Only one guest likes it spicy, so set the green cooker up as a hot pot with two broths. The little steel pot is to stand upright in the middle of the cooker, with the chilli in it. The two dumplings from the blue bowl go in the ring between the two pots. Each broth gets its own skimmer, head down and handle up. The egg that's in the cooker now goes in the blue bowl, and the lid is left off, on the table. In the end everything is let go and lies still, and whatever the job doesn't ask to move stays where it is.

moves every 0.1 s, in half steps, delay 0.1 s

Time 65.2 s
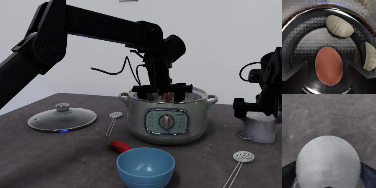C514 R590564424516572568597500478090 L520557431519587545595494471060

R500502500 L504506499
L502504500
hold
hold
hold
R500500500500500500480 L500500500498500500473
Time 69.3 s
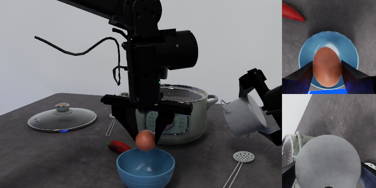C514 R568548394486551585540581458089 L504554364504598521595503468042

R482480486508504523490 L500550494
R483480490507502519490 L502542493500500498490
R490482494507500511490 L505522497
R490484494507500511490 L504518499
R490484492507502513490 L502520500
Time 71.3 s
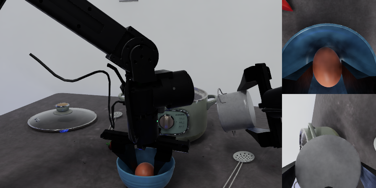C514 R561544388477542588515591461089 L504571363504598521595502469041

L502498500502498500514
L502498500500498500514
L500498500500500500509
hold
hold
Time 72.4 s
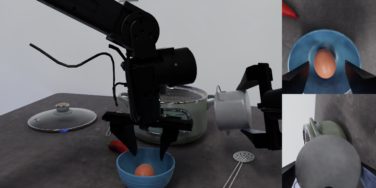C514 R558543385472538588504592461089 L505560364506598521595501469054

R466488480499498535490 L486444502487510483500
R473490484499498527490 L493454504490508484500
R471488485497496530490 L494478501489512482500
R464486480495496536490 L489490499485516475500
R453484477492492543490 L491482504487520464500
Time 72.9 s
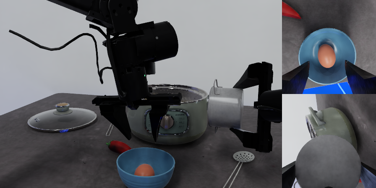C514 R551541381463532587484590460089 L502551364519597512593487465054

R453484477492490543490 L497478505492522461500
R453486479491488544490 L499480504496524460500
R452486481489488544490 L499480504500522459500
R450486484488486542490 L501478506504522460500
R450488484486484541490 L501476506506524459500
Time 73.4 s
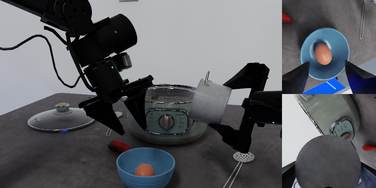C514 R540537376447522582459577452089 L498547365546589503580459455054

R450490484483482539490 L500476506510524460500
R451490486483482539490 L500476506512524460500
R449492488481482538490 L501474506516524459500
R449490488480480536490 L501472506519522460500
R450490490478478535490 L500470506521522462500
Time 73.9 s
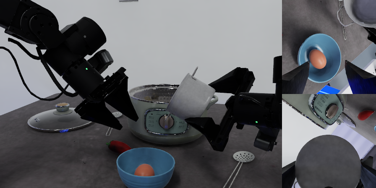C514 R528535373431513571446556437089 L495544367569572499558443442054

R449490493477476533490 L500472506523522461500
R450490492479478530490 L499474504525522463500
R459492492480480526490 L501474504525520467500
R467494494483484521490 L501474504520516474500
R483496498490492511490 L499474502524516473500
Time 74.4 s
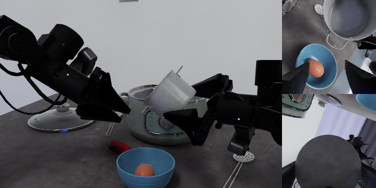C514 R518534371418506557448532421089 L493540368585553499536441428054

R494498500495496503490 L497474503527518470500
L499478502521514478500
L500478500523514478500
L496478501525514477500
L498480500524514479500
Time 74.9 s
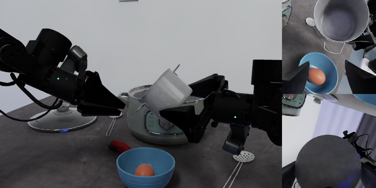C514 R516533371416505555449528419089 L492537369592540498521448417054

L498478500525514477500
L494478500529514476500
L496480499526512479500
L500482498517510487500
L501488498509506494500
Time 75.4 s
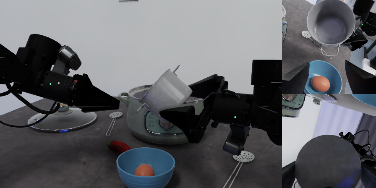C514 R516533371416505554449528419089 L490535370596528497509460409054

L501492496505504497500
L501492498503504495500
L501492498503504495500
L501494498
L501496498
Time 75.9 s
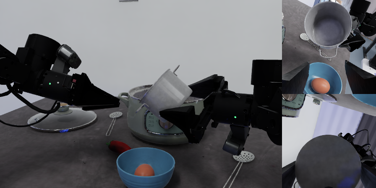C514 R516533371416505554449528419089 L490534370596526496506461408054

hold
hold
hold
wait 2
L520508497
L536512497
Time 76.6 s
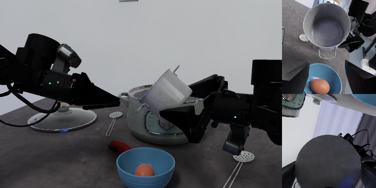C514 R516533371416505554449528419089 L491534369597525495505462408054

L539514500
L534508506
L529504507
L522502507
L518502506
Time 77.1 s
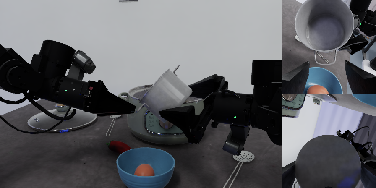C514 R516533371416505554449528419089 L499537368596526494504462408054

L518500506
L518502506
L516502506
L516502506
L510500506
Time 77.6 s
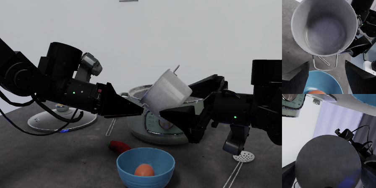C514 R516533371416505554449528419089 L502538367596526494504462408054

L504498507
L501498506
L501500506
L501500506
L501500506
L501500506
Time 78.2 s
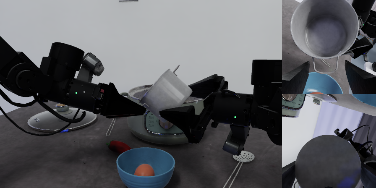C514 R516533371416505554449528419089 L503538368597526495505462408054

hold
hold
hold
hold
L500500500500498502460
L500500500500498502460
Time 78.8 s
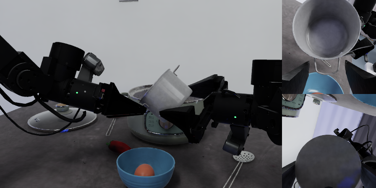C514 R516533371416505554449528419089 L503538368597526496506462408047

L500500498498500500461
L500500498498500500466
L500500498500500500466
L500500500500500500466
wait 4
R500500500500500500514
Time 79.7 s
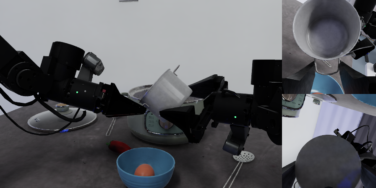C514 R516533371416505554449527418089 L503538368596526496506462408036

hold
hold
hold
hold
R520510491
R541520481
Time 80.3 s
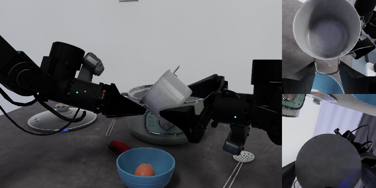C514 R517534371416505554449528418090 L503538368596526496507461408036

R557524471501504498500
R561522466505506497500
R552516468505504495500
R530514482509512485500 L502486524501492510490
R517516494511522479500 L505474550501484520490
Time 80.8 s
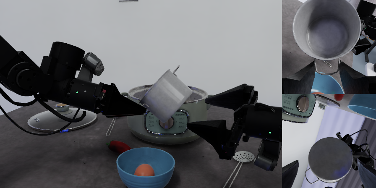C514 R529537365419506558446531422090 L504538369596527496507461408036

R515524502509528471500 L503468569501476529490
R518526508508530467500 L501478570500476533490
R518528506507528463500 L499482568501478535490
R518530506505526462500 L497484569501480535490
R517530504504522460500 L496488567501482537490
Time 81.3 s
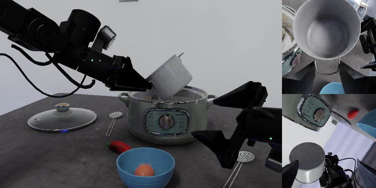C514 R532540365434517574442551437090 L506529385588546512529467410036

R519530503504520458500 L496490567499482537490
R519530501501516456500 L496496567500484539490
R519528501501514454500 L495498569502486539490
R519524503501512454500 L495502569502486539490
R519522503500510452500 L493504570502488539490
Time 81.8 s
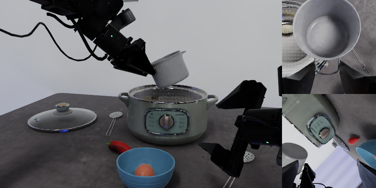C514 R535545366452532582454570446090 L507524402571567523548479415036

R517522504500508452500 L493510568502490541490
R519522501498506453500 L493516568500490541490
R519520501498506451500 L493538562499492537490
R519518501498504451500 L491556554499494535490
R519518501498502451500 L492572533498496525490
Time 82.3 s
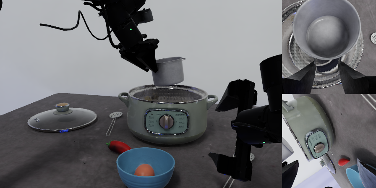C514 R538548366467545583476581447090 L509525417551581529557493418036

R521518501498502451500 L496576516500498515490
R519518501496500453500 L500570508501498506490
R519516501496500460500 L503560512
R515512500497500466500 L502546510
R510506499499500480500 L502536510
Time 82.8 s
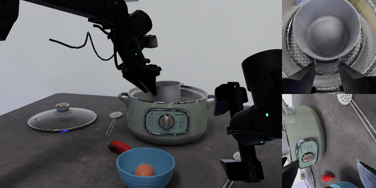C514 R541552367485555582506584445090 L509543421541587528558499419036

R508502500499502490500 L502532508
R506502500499502494500 L501530506
R506502500 L500526506
R506502499 L500524506
R506502499 L499520504
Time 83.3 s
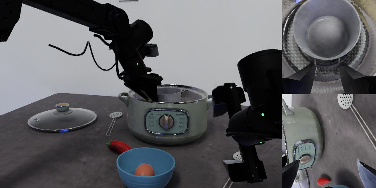C514 R542552367487556582511583445090 L510548422542586529558499419036

R504500499 L500520506
L502520508
L500518508
L500512506
L498506507
